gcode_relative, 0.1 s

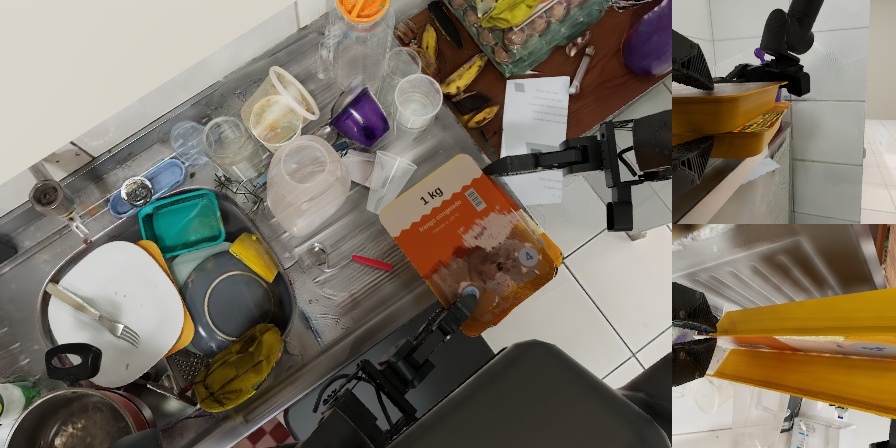R 288 -324 80, 50 84 -23, -2 28 96, 6. L 142 -161 98, 16 -97 -19, -2 19 -98, 44. Camera 217 30 970, 15 -11 -98, -57 -82 0

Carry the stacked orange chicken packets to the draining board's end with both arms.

T1 G91 G1 X0.6 Y-5.8 Z-0.1 A0.0 B-0.4 C0.0 S0.0
T2 G91 G1 X0.5 Y-5.9 Z-0.1 A0.0 B0.0 C0.0 S38.4
